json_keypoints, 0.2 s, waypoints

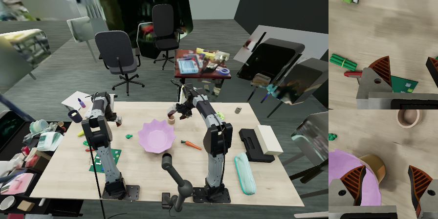R 408 -59 183, 11 46 -88, 18 -88 -44, 80. L 389 392 100, -5 9 -99, 8 -99 -10, 70. Camera -130 -7 877, 66 3 -75, 3 -100 -1
{"right": {"points": [394.9, -113.5, 288.4, 399.2, -14.5, 204.3, 417.0, -102.7, 160.8]}, "left": {"points": [395.3, 380.3, 219.0, 392.6, 347.2, 95.3, 385.3, 435.9, 104.0]}}

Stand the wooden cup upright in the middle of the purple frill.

{"right": {"points": [419.3, -100.1, 285.2, 431.9, -11.3, 190.8, 448.6, -105.4, 158.4]}, "left": {"points": [393.3, 413.7, 221.6, 385.0, 389.2, 96.2, 386.4, 477.3, 110.7]}}
